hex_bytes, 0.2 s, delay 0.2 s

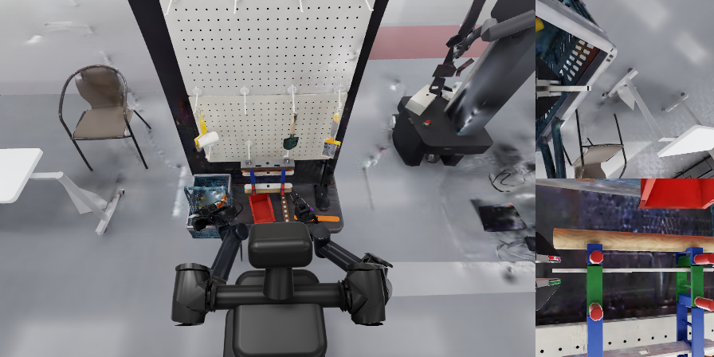R 116 1178 711, -37 0 93, 0 -100 0, 16. L -346 1184 611, -77 56 30, -24 -69 68, 5. Camera 1342, -1 82 57, 100 1 0

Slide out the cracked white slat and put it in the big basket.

800800800800800800DB278C79387697278B705FFF
